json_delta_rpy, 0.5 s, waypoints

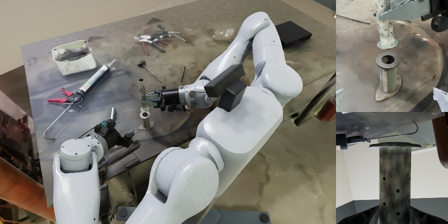R 386 17 174, 68 72 -16, -69 69 21, 23. L 329 151 167, 30 -81 -50, -94 -34 0, 75. Camera -96 340 840, 44 -42 -80, -69 -72 0

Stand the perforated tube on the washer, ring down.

{"right": {"position": {"x": -9.0, "y": 11.0, "z": -19.0}, "rotation": {"roll": -6.6, "pitch": -9.7, "yaw": 1.9}, "grip": 0.13}, "left": {"grip": 0.90}}
